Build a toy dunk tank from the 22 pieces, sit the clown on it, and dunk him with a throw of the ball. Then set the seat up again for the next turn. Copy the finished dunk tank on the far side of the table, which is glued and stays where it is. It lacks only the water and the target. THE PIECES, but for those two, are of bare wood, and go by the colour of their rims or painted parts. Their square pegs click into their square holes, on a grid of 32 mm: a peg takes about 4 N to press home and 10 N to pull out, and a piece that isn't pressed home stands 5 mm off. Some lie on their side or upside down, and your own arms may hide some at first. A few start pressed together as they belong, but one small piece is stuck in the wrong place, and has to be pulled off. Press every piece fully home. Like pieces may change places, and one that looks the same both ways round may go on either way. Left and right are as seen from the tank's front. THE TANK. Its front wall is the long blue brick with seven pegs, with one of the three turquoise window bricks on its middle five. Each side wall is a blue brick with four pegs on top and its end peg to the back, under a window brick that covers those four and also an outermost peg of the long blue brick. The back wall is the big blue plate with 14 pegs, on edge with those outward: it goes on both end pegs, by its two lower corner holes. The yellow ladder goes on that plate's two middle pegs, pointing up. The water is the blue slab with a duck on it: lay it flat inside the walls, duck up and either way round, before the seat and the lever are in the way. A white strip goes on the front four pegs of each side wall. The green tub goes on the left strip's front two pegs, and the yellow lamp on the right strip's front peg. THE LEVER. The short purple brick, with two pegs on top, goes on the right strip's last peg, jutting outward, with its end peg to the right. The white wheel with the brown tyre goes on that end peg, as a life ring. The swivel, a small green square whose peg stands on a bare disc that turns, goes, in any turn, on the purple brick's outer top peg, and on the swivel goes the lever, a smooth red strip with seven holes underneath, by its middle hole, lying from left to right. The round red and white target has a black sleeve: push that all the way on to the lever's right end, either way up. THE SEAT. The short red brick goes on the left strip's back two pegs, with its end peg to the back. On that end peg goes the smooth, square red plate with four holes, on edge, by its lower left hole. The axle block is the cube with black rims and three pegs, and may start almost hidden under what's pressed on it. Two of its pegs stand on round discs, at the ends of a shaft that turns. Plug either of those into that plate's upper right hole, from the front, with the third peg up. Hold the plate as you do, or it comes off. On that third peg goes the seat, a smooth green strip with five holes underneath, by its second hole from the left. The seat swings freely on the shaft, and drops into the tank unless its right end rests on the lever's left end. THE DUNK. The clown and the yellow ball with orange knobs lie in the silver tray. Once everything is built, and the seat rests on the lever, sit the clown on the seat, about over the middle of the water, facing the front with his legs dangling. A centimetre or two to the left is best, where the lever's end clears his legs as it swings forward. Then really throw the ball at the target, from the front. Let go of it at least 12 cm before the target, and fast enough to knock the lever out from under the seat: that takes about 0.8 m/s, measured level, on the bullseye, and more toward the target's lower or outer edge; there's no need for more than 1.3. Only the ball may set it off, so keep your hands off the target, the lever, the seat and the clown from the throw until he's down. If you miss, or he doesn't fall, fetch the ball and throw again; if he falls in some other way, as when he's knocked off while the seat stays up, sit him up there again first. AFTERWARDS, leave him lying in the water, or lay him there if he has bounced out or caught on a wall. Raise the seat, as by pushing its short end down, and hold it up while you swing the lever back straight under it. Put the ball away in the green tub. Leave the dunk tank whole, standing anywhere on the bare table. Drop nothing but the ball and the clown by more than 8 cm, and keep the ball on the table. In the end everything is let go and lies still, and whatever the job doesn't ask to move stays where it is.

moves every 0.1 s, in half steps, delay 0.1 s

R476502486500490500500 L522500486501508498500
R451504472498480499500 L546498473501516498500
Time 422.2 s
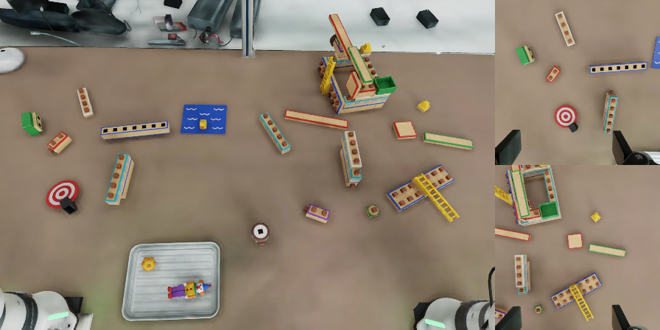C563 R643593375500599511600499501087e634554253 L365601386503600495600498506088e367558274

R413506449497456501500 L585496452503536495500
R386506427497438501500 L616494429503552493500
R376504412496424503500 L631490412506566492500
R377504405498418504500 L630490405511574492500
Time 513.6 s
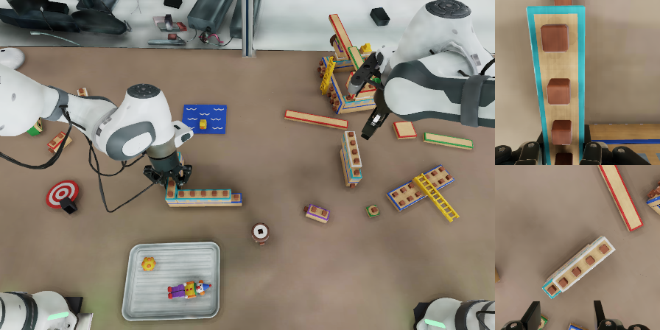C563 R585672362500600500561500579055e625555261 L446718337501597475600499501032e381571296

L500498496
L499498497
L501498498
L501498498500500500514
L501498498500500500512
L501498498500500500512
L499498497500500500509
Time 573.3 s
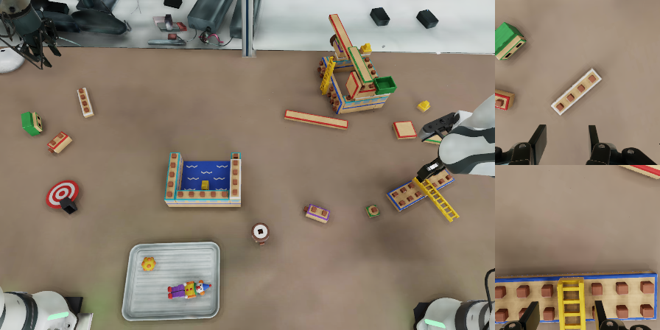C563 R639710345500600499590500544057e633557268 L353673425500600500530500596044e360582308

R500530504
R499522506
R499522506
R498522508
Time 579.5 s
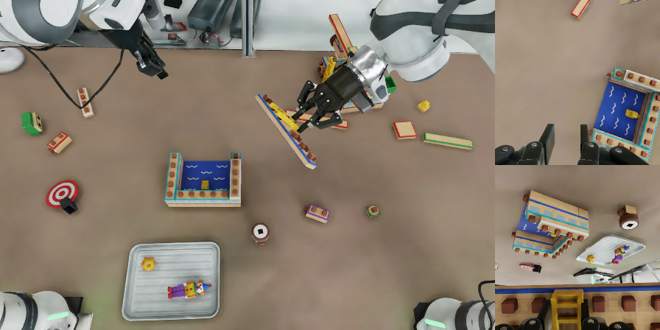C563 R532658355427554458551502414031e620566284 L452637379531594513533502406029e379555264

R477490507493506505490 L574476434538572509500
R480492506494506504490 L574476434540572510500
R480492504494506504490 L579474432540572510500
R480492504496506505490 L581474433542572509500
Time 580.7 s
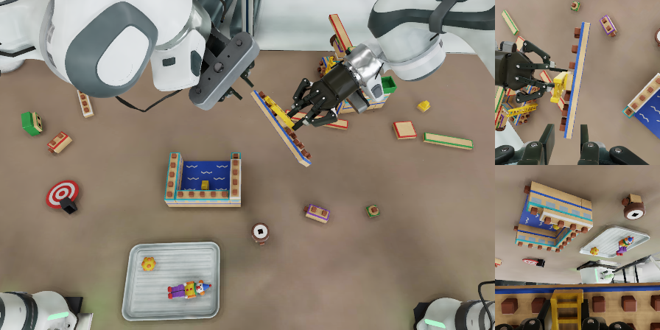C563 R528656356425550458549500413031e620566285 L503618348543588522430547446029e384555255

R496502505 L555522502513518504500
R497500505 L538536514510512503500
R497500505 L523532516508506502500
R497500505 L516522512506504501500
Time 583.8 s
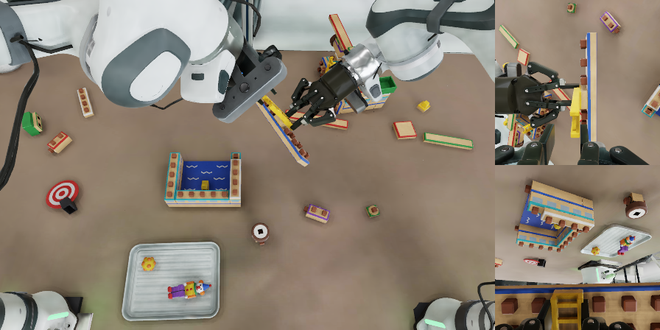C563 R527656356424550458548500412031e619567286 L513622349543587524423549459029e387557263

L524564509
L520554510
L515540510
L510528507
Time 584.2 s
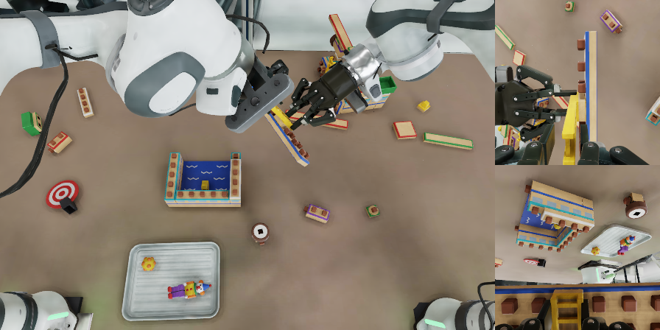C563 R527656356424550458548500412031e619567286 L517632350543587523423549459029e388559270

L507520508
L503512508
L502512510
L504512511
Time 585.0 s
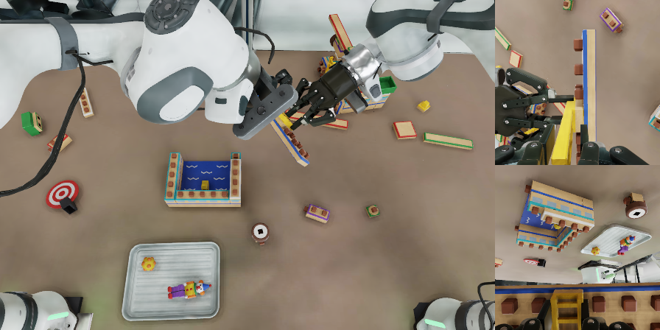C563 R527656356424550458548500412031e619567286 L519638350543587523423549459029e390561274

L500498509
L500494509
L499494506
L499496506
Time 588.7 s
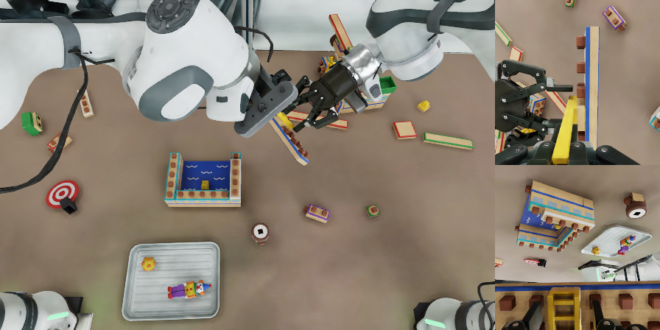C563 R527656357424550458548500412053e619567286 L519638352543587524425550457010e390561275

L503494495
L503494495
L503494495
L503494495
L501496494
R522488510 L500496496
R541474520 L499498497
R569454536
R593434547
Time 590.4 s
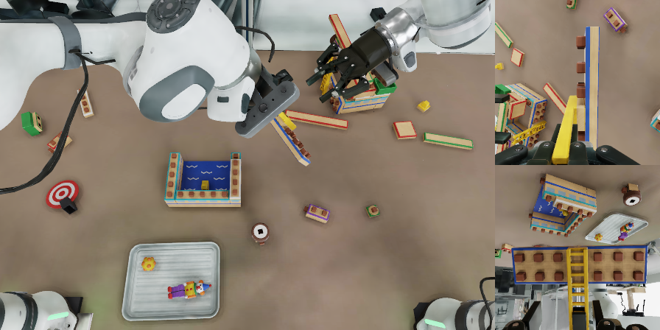C563 R540638365421547460546501411053e624565284 L520638352544587524425550457010e390561276

R518506495502494492500 L433564543480476508490
R518506495502494492500 L411588559473462509491
R518506495502494492500 L397608570464446514490
R514502498501496494500 L395616570461436517490
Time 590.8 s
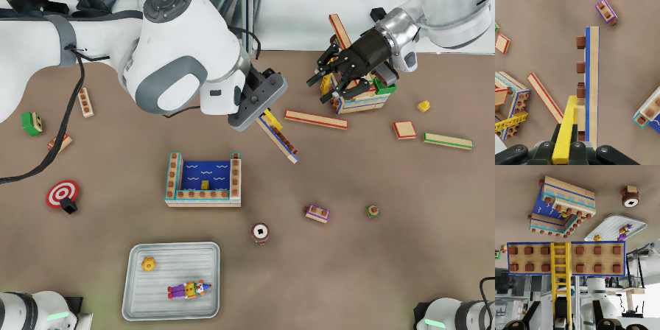C563 R541639365422548459547501412053e624565284 L511645357537591520428542445010e390562278

R511500501 L400614565460430518490
R506498501 L408606567464426520491
R506498501 L413600569466424524490
R506498501 L414602572470424525491
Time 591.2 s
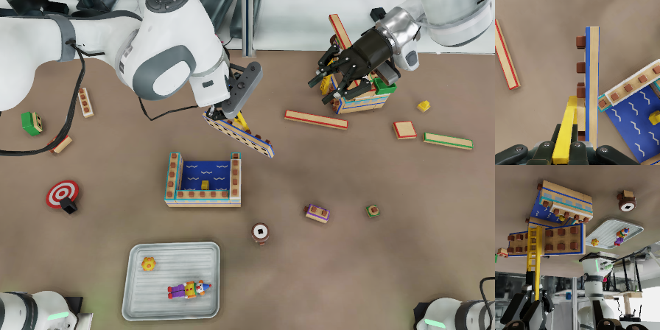C563 R542639365424550459548501412053e624565284 L494662366523597510449520416010e390566285

R506498501 L411608579475426530491
R506498501 L406614584480428533491
R506498501 L414618578486440529490
R504498500 L421620571492452525491
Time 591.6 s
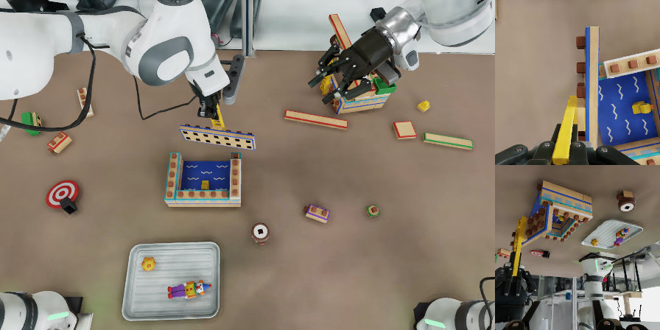C563 R542639365424550459548500412053e624565284 L479677376508600499482501402010e392573294

L447614546498468519491
L467606522500482513490
L487576500505490509490
L494552488507494508491
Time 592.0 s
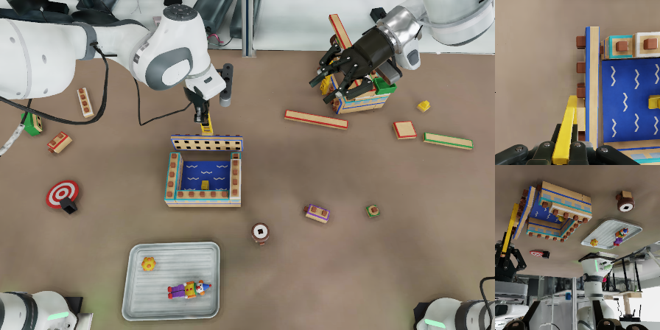C563 R543639365424550458548500412053e625565284 L471693381503600494497494400010e394580302

L494528490509494509490
L487514494509496509491
L482508500510496507490
L479508503510496507490
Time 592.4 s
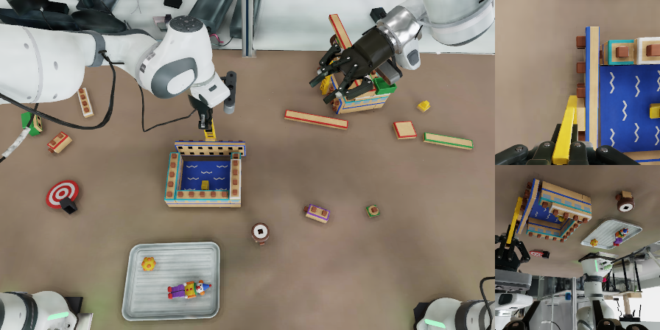C563 R543639365424550458548500412053e625565284 L473697379502600494498494400010e395582303

L477508502508496506490
L477508502507496508490
L477508502507496508490
L477508502507496508490
L477508502507496508490
L477508502507496508490
L477508502507496508490
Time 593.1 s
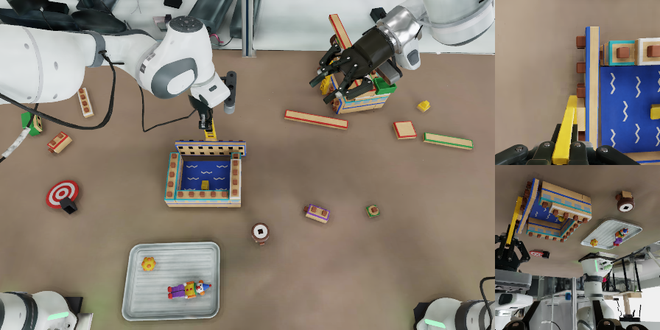C563 R543639365424550458548500412053e625565284 L473697379502600494498494400010e395582303

L480506499508498506490
L487502498506498505490
L491496496
L493492497
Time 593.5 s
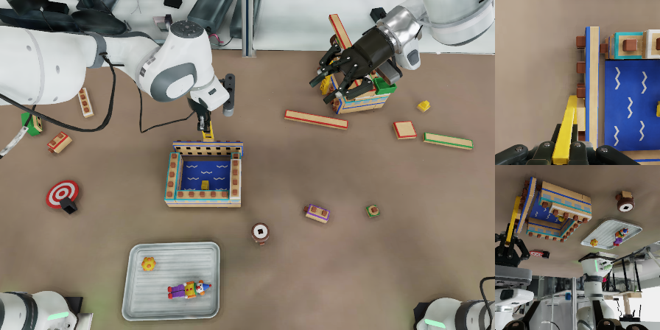C563 R543639365424550458548500412053e625565284 L471699380500600496499496400010e395582303

L494490499
L492490498
L492492498
L492492498
L493492497
L493492497
L493492497
L493492497
R498502499503498499500e497502501 L493492497
R492506494507492499500e496500500 L495492497
R482512487516484499500e490500497 L496494498
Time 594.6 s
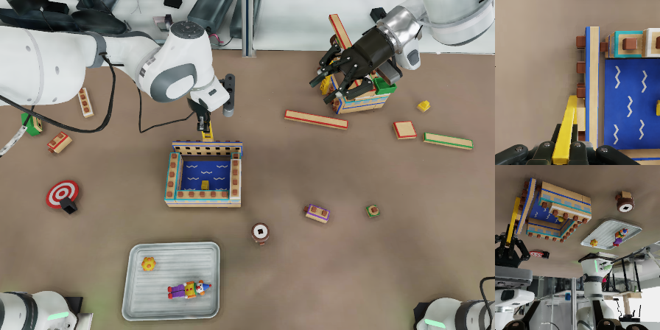C563 R543639365424550458548500413053e624565284 L471699379499600497499497400010e395581302

R469518481529474499500e482500496
R458524476542464500500e478498491
R450528474552456503500e470498488
R442530472560448504500e468496484
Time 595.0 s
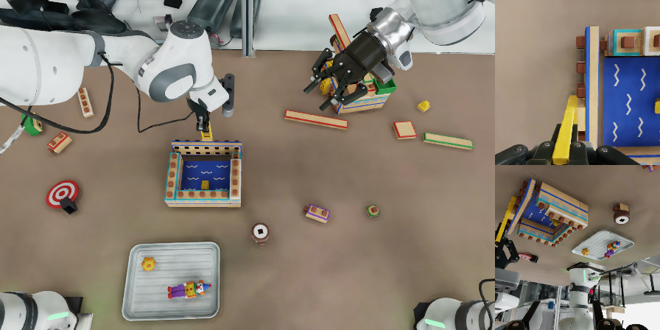C563 R539641360431557455560510421053e622564283 L470698379499600498499498400010e395580302

R439532471566440505500e465496481
R437530470571432505500e462496477
R433526468574422507500e461496475
R430522466577414510500e462496473
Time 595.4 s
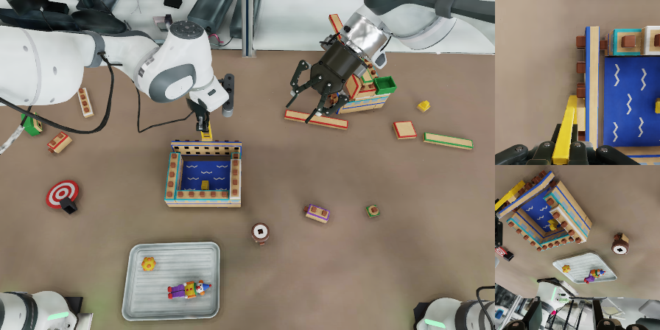C563 R529646354445571456581532451053e617564280 L470698379499600498499498400010e395580302

R427518467578408513500e461496470
R424512468575404514500e464496469
R423506467575400514500e465496467
R421498466574398513500e467496466
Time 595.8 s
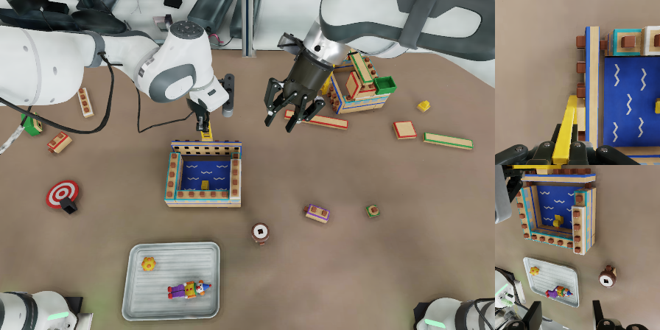C563 R518648347461585464589545509053e611563275 L470698379499600498499498400010e395580302

R417492465569396513500e470496466
R417486465565396512500e472496466
R419482465561400512500e474498467
R421480466557404510500e477498469
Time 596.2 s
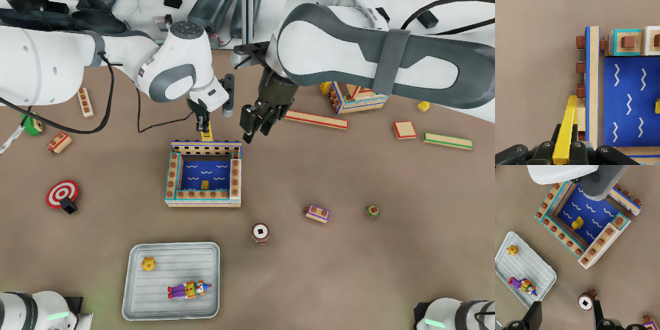C563 R505647339472593478566535567053e607562270 L470698379499600498499498400010e395580302

R425478466554410508500e481498471
R432478467548418507500e484498474
R439478471541426507500e486498478
R450482476533438505500e488500483
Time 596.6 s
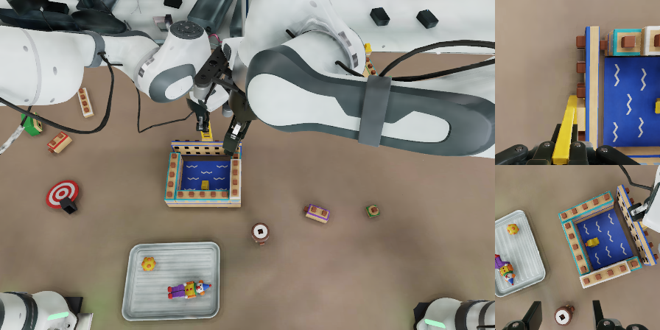C563 R493643332475596492527514595053e604562265 L470698379499600498499498400010e395580302

R461488484525452503500e490500489
R475494492519466502500e492502494
R486500502511480501500e493502497
R495502506506488501500
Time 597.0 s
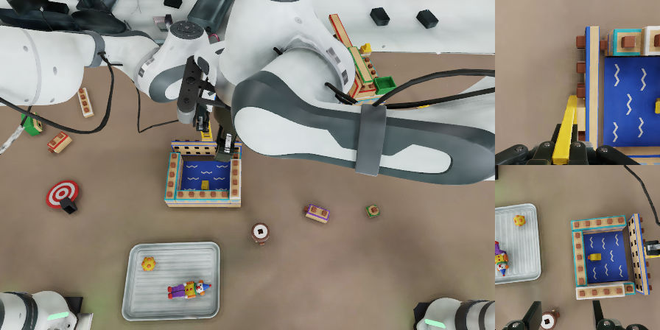C563 R487640328474597499505503600053e603561263 L470698379499600498499498400010e395580302

R496504509504492500500
R497504507504494500500
R495504506502494501500
R496506505502494501500
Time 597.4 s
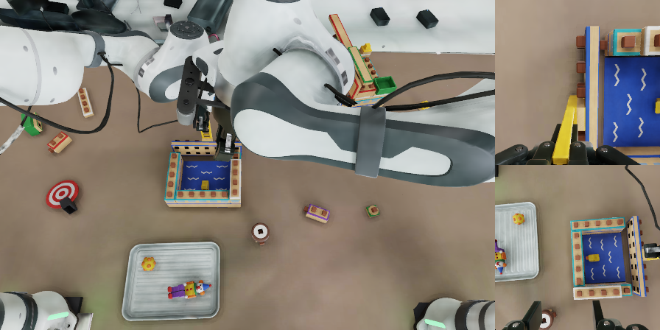C563 R487640329475597500503501600053e603561262 L470698379499600498499498400010e395580302

R496506505502494501500
R496506505502494501500
R494506504502494501500
R494506504
R495506502
R495506502
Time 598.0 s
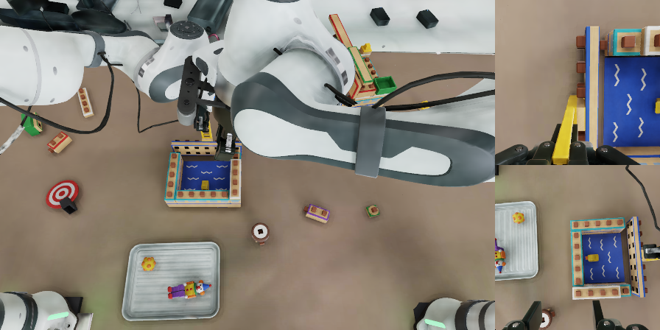C563 R487640329475597500502501600053e603561262 L470698379499600498499498400010e395580302

R495506502
R495506502
R495532502
R495558502
R495604502
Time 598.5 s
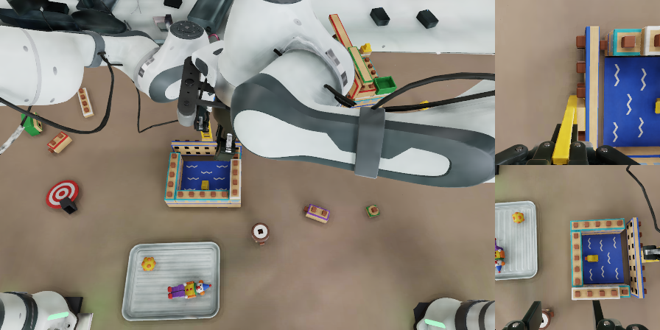C563 R487640329474597500501500600053e603561262 L470698379499600498499498400010e395580302

R496640500
R496666500
R495678497
R495678497
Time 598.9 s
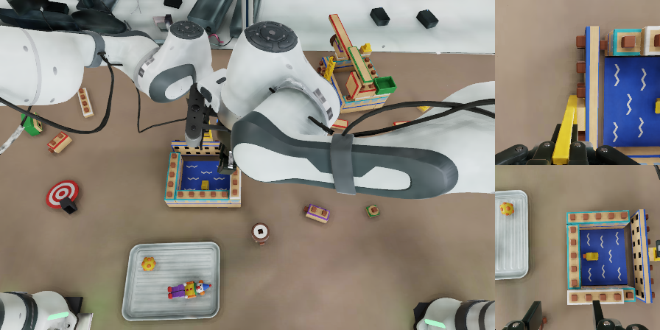C563 R488659330475597502500498600053e600563264 L470698379499600498499498400010e395580302

R494674495
R490664493494502504500
R488654492494502504500
R482630491494502504500
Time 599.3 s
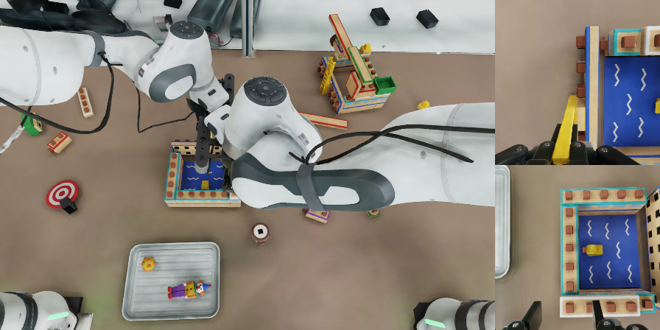C563 R488685330476597502499497600053e592569269 L470698379499600498499498400010e395580302

R478612491493502505500
R475584492493502505500
R474564494493502505500
R477538498494504504500
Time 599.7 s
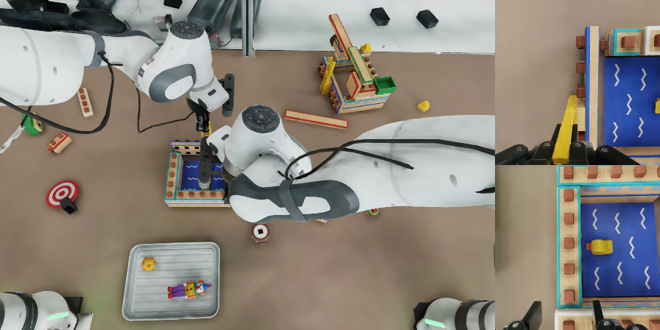C563 R487701330476597502499498600053e586575273 L470698379499600498499498400010e395580302

R479520499495504506500
R481510498495504506500
R484506497494504504500
R487506496494504504500
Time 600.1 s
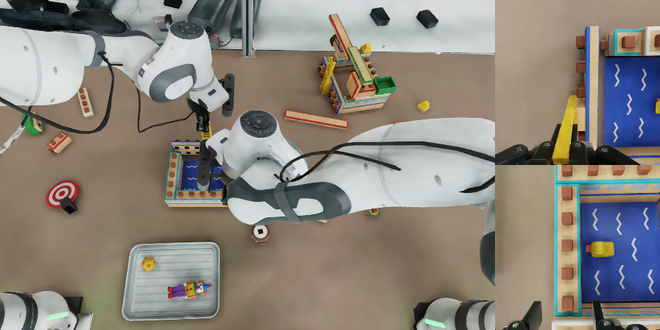C563 R486704330476597502499497600053e584577274 L470698379499600498499498400010e395580302

R487508494494504504500
R487510494494504504500
R489510495494504504500
R489510495494504504500
R489510495494504504500
R489510495494504504500
R489510495494504504500
R489510495495502502500
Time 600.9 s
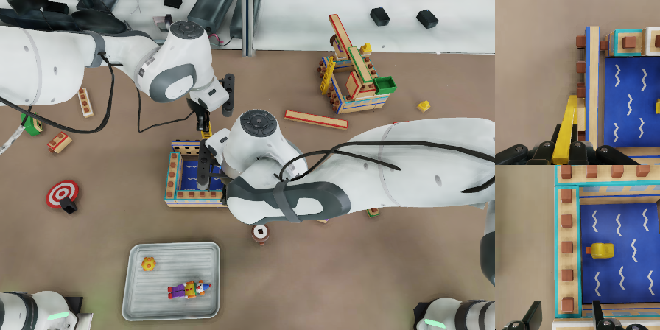C563 R486704330475597502500498600053e584577274 L470698379499600498499498400010e395580302

R492508498
R494506499
R496502500
hold
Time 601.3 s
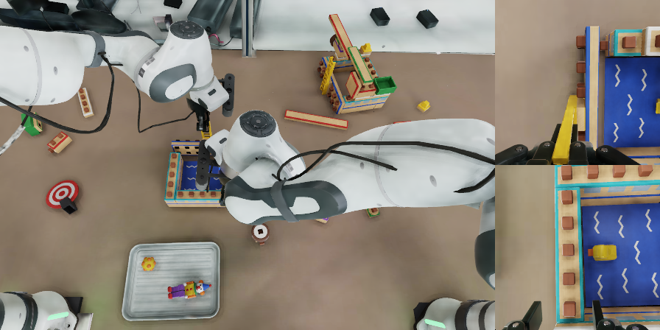C563 R485705329475597501501499600053e584578274 L470698379499600498499498400010e395580302

hold
hold
hold
hold
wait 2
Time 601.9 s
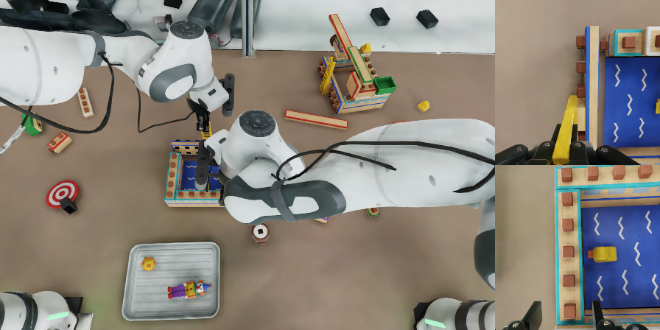C563 R484705329474597501501500600053e583578274 L470698379499600498499498400010e395580302

hold
hold
hold
R495516502
R489528504502500501500
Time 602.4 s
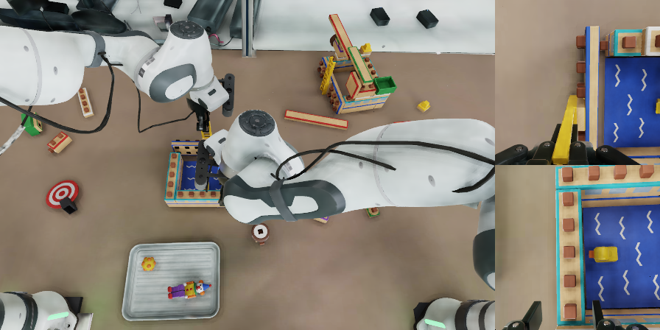C563 R484705329475597500500500600053e583578275 L470698379499600498499498400010e395580302

R487532505
R484534506
R483532507
R483526507
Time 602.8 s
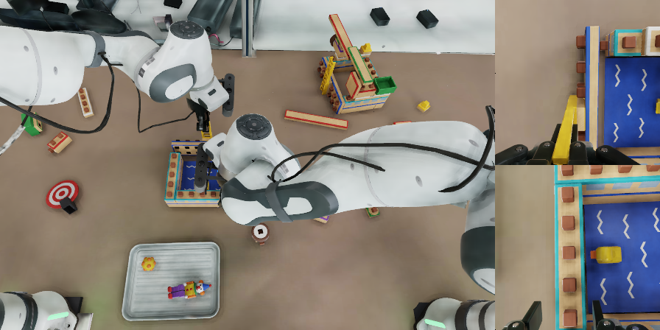C563 R483709329475597499500501600053e581581276 L470698379499600498499498400010e395580302

R486522506
R488514506
R488514506
R489514504
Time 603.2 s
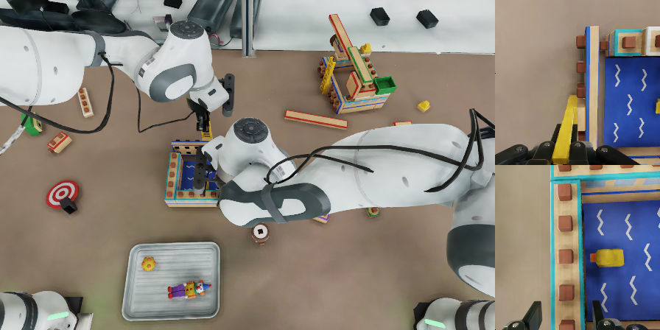C563 R482713329475597499500501600053e580583277 L470698379499600498499498400010e395580302

R489516504
R489514504
R491508505
R491504505
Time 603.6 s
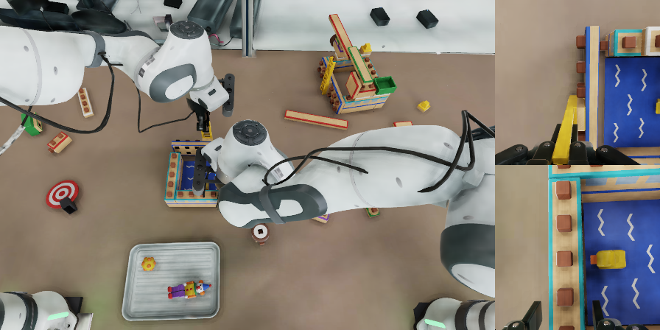C563 R482715329475597499500501600053e579585277 L471698379499600498499498400010e395580302

R494500504
R494500504
R495500502
R495500502
R496500503
R496500503
R496500503
R496500503
R496500503
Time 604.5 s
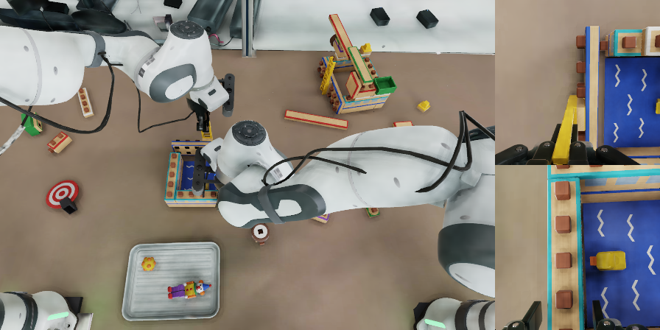C563 R481715330475597499500501600053e578585278 L471698379499600498499498400010e395580302

hold
hold
hold
hold
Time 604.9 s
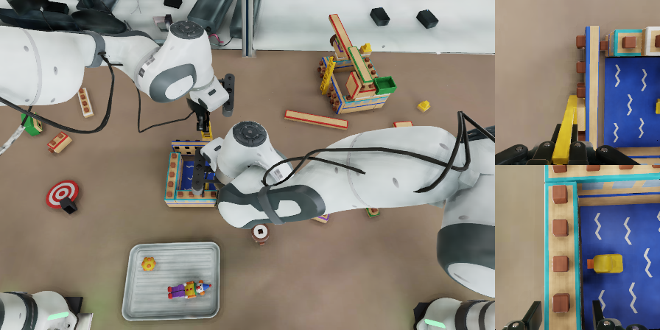C563 R480715330474597501501500600053e578585278 L471698379499600498499498400010e395580302

hold
R504498497
R504498500
R504498500
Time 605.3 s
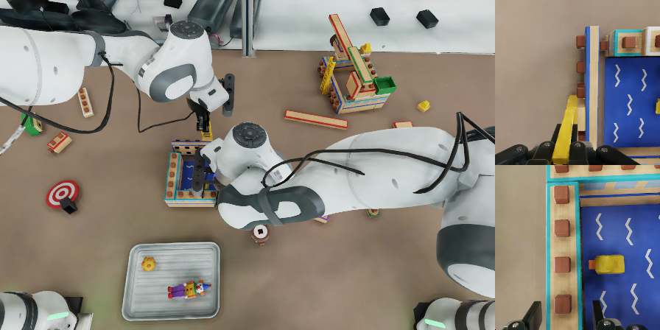C563 R480716330474597501500499600053e578585278 L471698379499600498499498400010e395580302

R504498502
R504498502502500501460
R504498502502500501460
R504498500500500500460
R504498500501500498465
